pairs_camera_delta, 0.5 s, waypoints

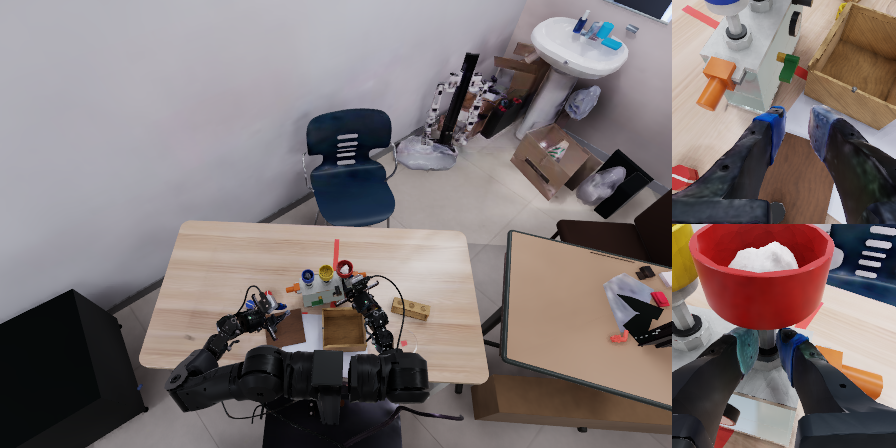R 31 181 1279, -48 -60 64, 87 -41 27, 12. L -160 277 1189, 75 -12 65, 52 72 -46, 15. Camera 1321, 1 -54 -84

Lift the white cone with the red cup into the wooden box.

R: position x=+0 y=-7 z=-11 rotation rx=+0.4 ry=+0.5 rz=-0.2 grip=-12 | L: position x=+0 y=+1 z=+0 rotation rx=-0.4 ry=+0.1 rz=+0.1 grip=+1
